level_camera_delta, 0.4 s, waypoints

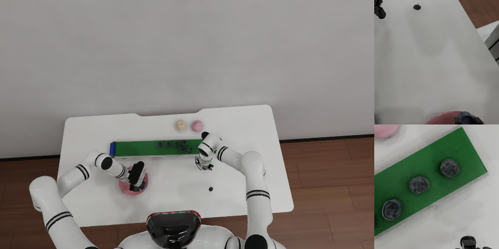R 71 1243 301, -1 100 -1, 91 0 -42, 1. L -229 1184 202, 30 95 -12, -32 -2 -95, 23. Camera 1296, -1 92 40, 100 1 0

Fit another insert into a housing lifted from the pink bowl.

R478489488499534502499 L552503466496443524494
